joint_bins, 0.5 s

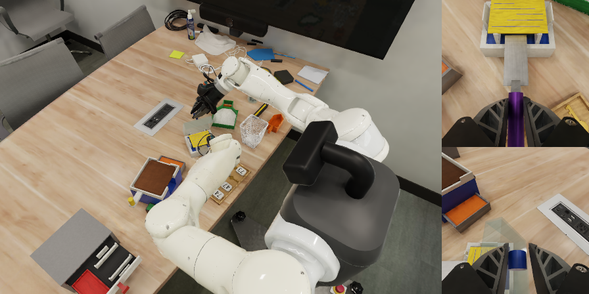R joints -48 -47 68 -60 3 20 69, 572 -306 150, 45 55 -71, 81 -58 6, 20. L joints 24 -91 8 -78 -114 27 56, 413 -192 60, 42 -29 -86, -57 -82 0, 16. Camera 31 322 956, 34 -52 -78, -83 -56 1

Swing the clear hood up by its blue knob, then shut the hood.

128 128 128 128 128 128 128 43 130 139 129 106 127 122 139 0
